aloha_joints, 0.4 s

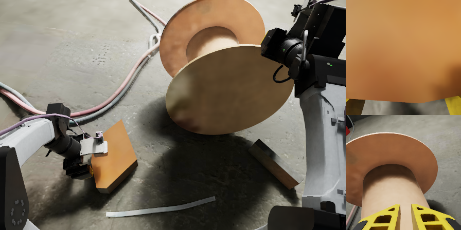R joints -13 92 106 -37 -8 13, 464 -313 423, 93 -7 -37, -17 -95 -26, 11. L joints 6 101 61 -50 19 86, 300 208 49, 4 -33 -94, -99 -17 2, 80. Camera -2 -7 745, 57 -9 -81, -5 -100 7
[0.104, 1.755, 1.064, -0.876, 0.339, 1.509, 0.85, -0.233, 1.600, 1.855, -0.639, -0.146, 0.226, 0.11]

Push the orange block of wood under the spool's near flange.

[-0.084, 1.735, 1.004, -0.673, 0.536, 1.258, 0.84, -0.390, 1.685, 1.834, -0.719, -0.248, 0.327, 0.11]
